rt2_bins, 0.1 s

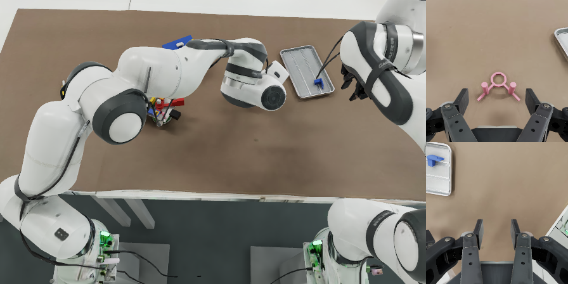R 383 -384 248, 0 0 -100, -91 -41 0, 40. L 564 -134 55, 71 6 -70, 7 -100 -1, 78. Camera -181 9 1031, 44 0 -90, 3 -100 2

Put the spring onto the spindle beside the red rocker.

0 128 128 128 128 128 128 137 130 128 126 128 128 128 30
